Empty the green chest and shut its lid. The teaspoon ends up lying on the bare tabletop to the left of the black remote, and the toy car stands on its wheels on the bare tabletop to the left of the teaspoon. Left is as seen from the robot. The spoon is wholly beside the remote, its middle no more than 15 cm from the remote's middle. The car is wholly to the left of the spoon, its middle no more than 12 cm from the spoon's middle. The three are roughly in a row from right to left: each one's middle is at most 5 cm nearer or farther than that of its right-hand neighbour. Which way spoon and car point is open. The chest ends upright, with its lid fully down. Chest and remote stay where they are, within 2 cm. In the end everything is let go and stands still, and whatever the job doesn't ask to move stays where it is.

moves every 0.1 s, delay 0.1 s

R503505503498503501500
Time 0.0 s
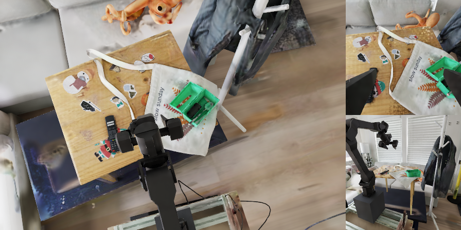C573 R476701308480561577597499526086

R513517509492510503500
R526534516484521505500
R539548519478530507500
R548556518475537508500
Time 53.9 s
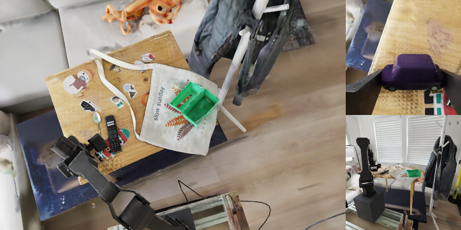C573 R406769295468588536575500566067

R496499506506501505500
R497499506505500504500
R495499507506500505500
R494500508507500506500
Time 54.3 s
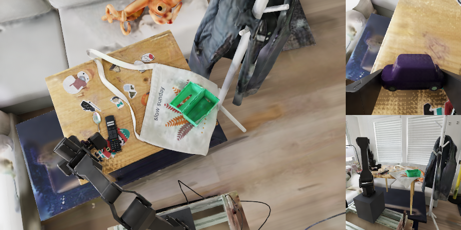C573 R404769298461581544575501566067

R495500508506500505500
R497500505504500504500
R497499505504501504500
R497500505504501504500
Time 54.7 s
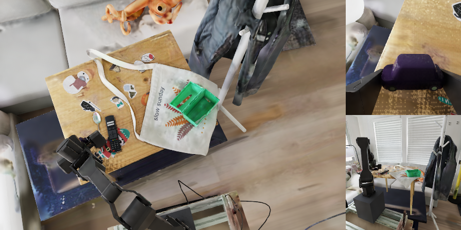C573 R403768301456575549576501566067

R497500505504500504500
R498500504504500503500
R498500504504500502500
R497500503504500502500
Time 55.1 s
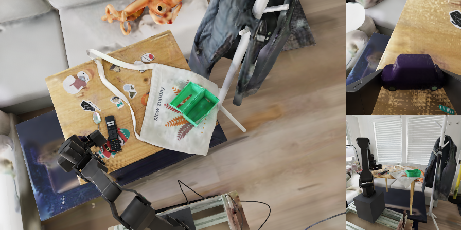C573 R401768303453570554576501565067

R497500504503500503500
R497501503503500503500
R499502502503500503500
R499503501504500503500
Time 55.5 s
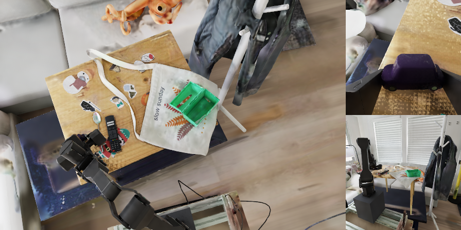C573 R400768304450566557576501565067

R499504501504500504500
R499505502504500504500
R499504501505500503500
R499504501505500503500
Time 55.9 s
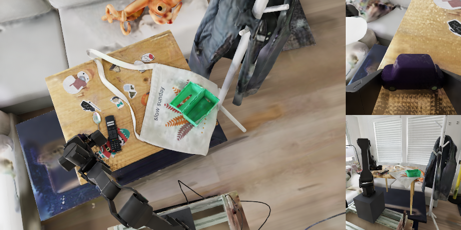C573 R400770305447559561576501565067

R499502501503500502500
hold
hold
hold
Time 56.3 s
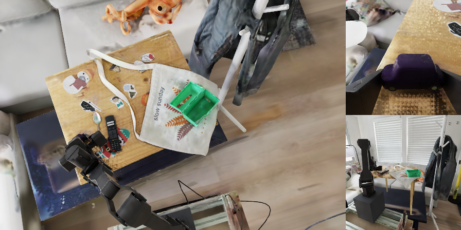C573 R400771305446557562576501565067

hold
R500500499500500500514
R500500499500500500511
R500500500500500500506
hold
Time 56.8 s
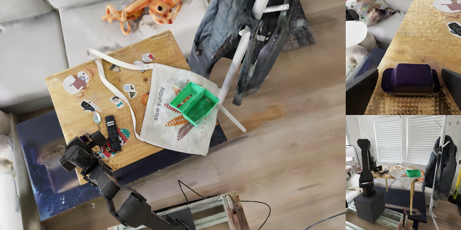C573 R400771305446557562576501565074

hold
hold
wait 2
R500494500499500499500
R500488500498500499500
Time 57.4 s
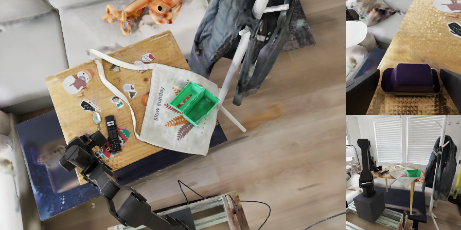C573 R400770305447557562576501565077

R500484500498500499500
R500487500
R501488500498500498500
R500487499497500497500
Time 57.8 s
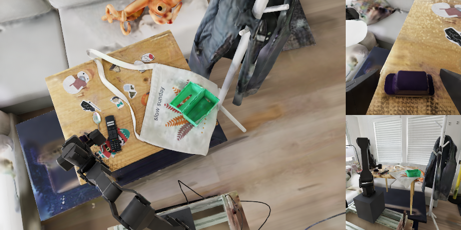C573 R400765305448560561576500565077

R500485500496500497500
R500485500496500497500
R500485500496500497500
R501485500497500497500
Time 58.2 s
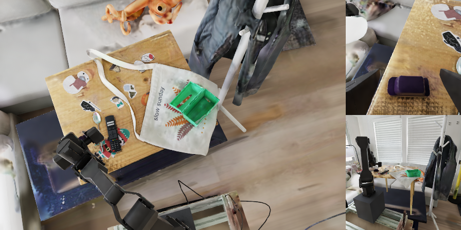C573 R400759305451565557576500565077

R500490500
R501490500497500498505
R500488499495500496505
R500485499494500495500
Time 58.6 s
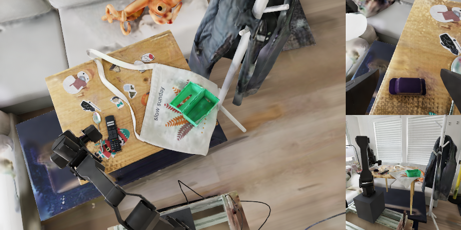C573 R400754305453570554576500565083

R500485499494500495500
R500487500494500496500
R501488500494500496500
R501487500494500495500
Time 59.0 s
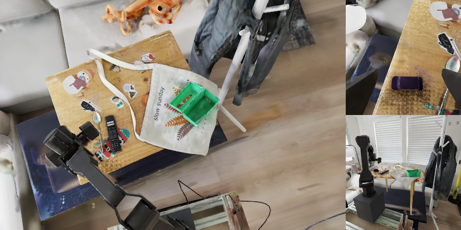C573 R400749305458577548576501565083

R500486499494500495500
R500490499496500497500
R500496500
hold
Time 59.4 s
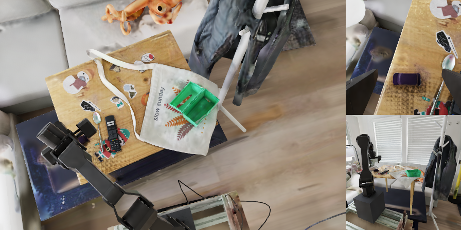C573 R400744305462581544576501565083

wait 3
R502500503501500499500
R508502510503499498500
R518503520506499496500
R529504529509499494500
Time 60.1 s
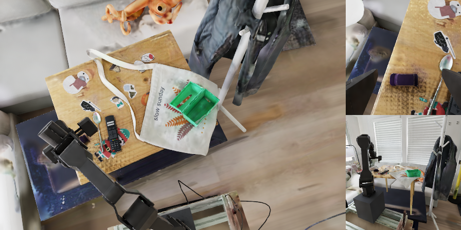C573 R403745308463581546575497566083

R539505536512499491500
R547505540513499489500
R556506542514499487500
R563506541514500485500
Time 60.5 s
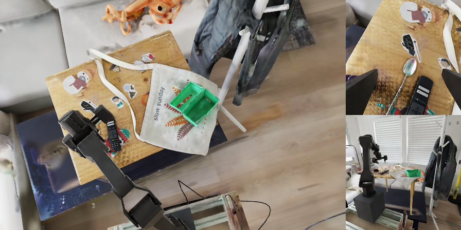C573 R421747324473576559572476565083

R569505539514500482500
R574505534513501480500
R578505528511502479500
R578505522510502478500
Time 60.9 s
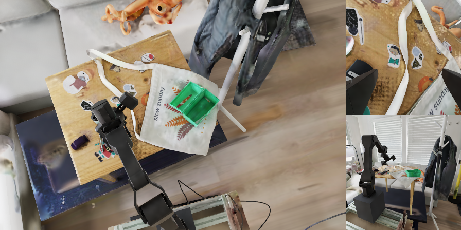C573 R450749338492569572562447558083

R576504516508502478500
R572503510506503479500
R565502504504503481500
R556502500502503483500
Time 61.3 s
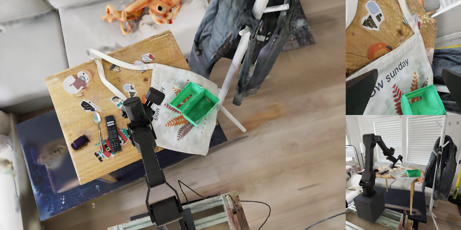C573 R479750343513561578546427550083

R546501498501503486500
R533501497501502490500
R520501498500501494500
R508500499
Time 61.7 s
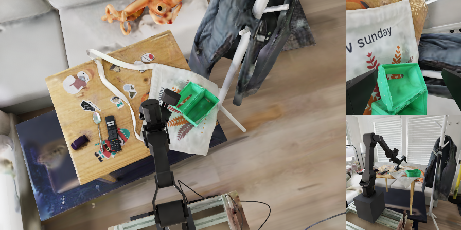C573 R494751342523558578536420548083

hold
hold
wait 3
R500506502
R501511504
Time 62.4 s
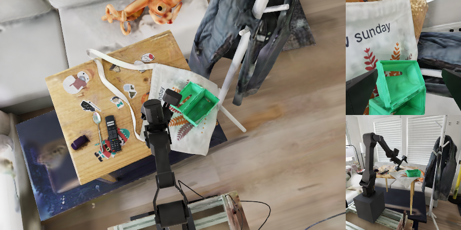C573 R494751342524558578535420549083

R503513505
R502509503
R502508503
R502510503
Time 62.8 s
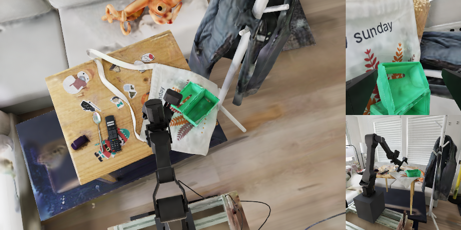C573 R495755344524558578536420548083

R503510504
R502509504
R502508503
R501505502
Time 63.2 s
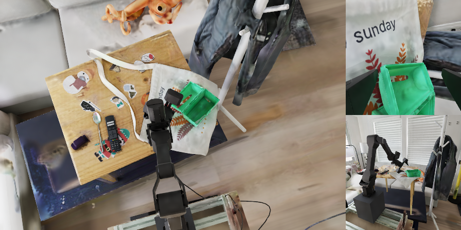C573 R495759345524558578535420549083

R502504503
R502504504
R502504504
R501504504
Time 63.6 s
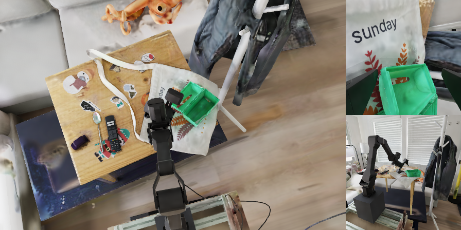C573 R496760347524558578535420549083

R501502502
R501503502
R501503503
R502503504
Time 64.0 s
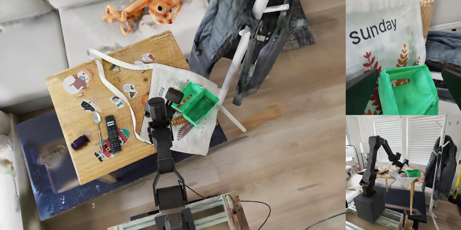C573 R496761348524558578535420549083

R502502504
R501503503
R502502503
R501503503
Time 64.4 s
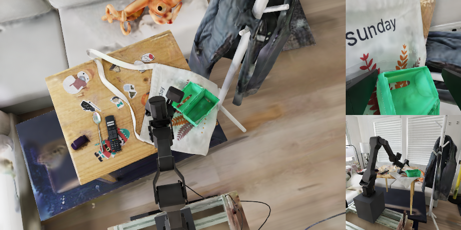C573 R497762349524558578535420549083

R502502504
R501503504
R501503503
R501501501
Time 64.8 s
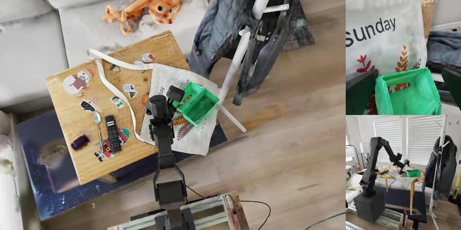C573 R497763351524558578535420549083

hold
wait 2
R501495501504502504500
R501491501507503509500
R501488501510504512500
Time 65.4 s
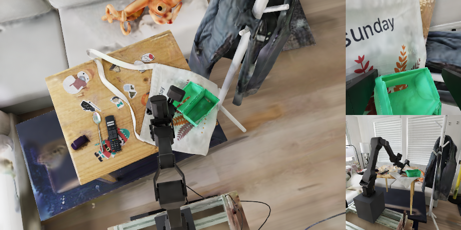C573 R497761351522556580540420544083

R501488500510505513500
R501488499510505513500
R502488498510505513500
R502489497511505513500
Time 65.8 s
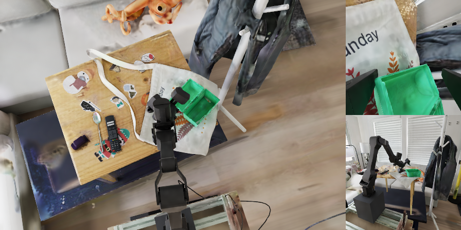C573 R498757351519548586557423530083

R503489497511506513500
R503489496511505514500
R503488496511505514500
R505489496510505514500
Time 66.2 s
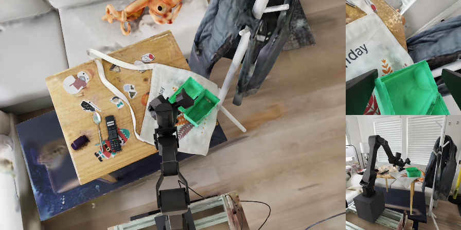C573 R499752350518537591572432514083

R504490495510505515500
R505491494510505515500
R505491494511505515500
R506491494510505514500
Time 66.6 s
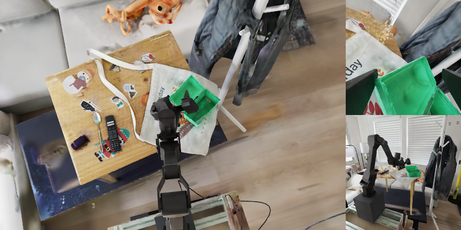C573 R500748348518527594585447499083

R507491493510504514500
R506492493509504513500
R506493493509504513500
R507493493509502513500
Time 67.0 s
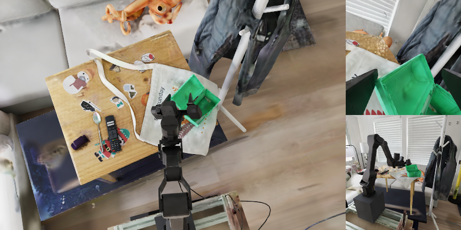C573 R503744346520518596593465487083

R507494493509501514500
R508494493508500514500
R508495493508500514500
R509496492508501513500
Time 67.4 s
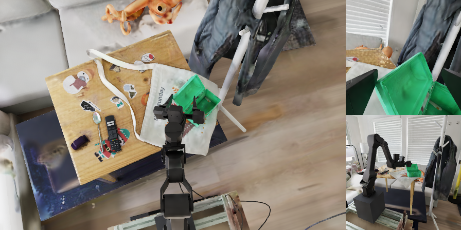C573 R506742344519511598597482483083

R509496492509501513500
R509498492507500513500
R509499491506500513500
R508500491505500513500
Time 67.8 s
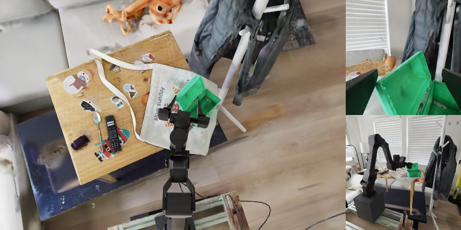C573 R509740340518503598598504482083

R509501491504500513500
R509503492502500511500
R509503492501500510500
R508503491500500509500
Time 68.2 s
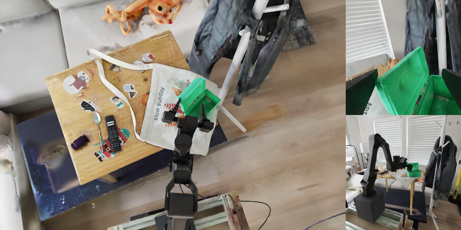C573 R513740337519502598596521481083

R509503491499500509500
R508505491499500509500
R508506492499501509500
R508507491498501509500
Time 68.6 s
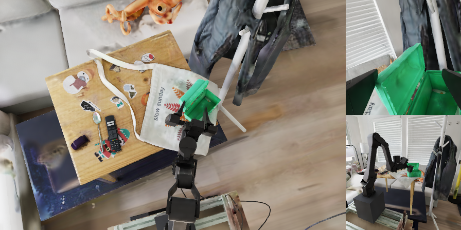C573 R516741334519504598593533481083

R507507491498500509500
R505508492499501513495
R503508494500502516495
R500508495500502519490
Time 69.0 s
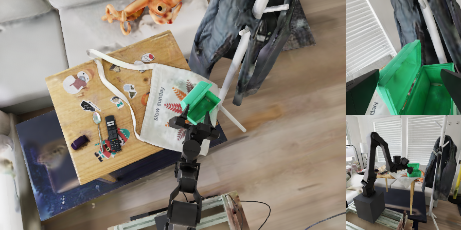C573 R518743331519507598585548479076

R499507497501502520490
R498505498501502520490
R497503498501503520490
R497503498500503520495
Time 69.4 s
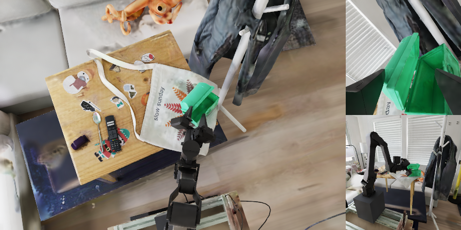C573 R518744330520512597569569477053

R498503498500503520490
R499504498497507518493
R499505499494509516500
R499506499492511515518
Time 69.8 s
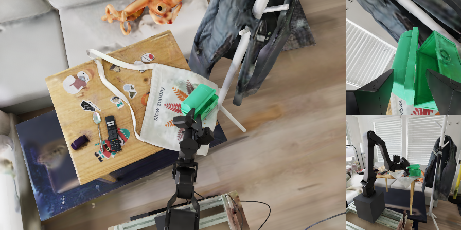C573 R517746329526521594547582468051

R499505499492512514507
R498505499491511514516
R498505498491511513510
R498503498495506508505
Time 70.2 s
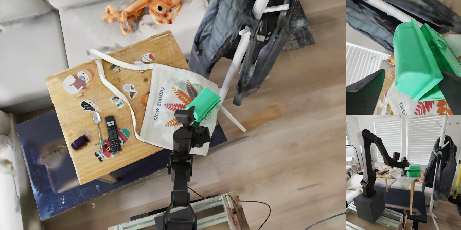C573 R516748329534538586525584453072

R498501497498503503500
R498500497
R496500497
R497501496
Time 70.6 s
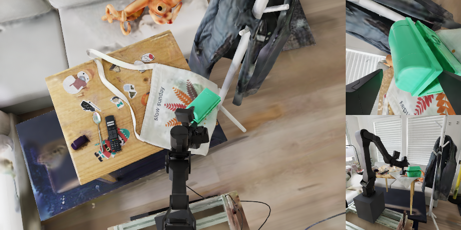C573 R515748328535540584522584451070

R497501496500501501500
R498501498
R498501497499500501505
R497500497499500500505
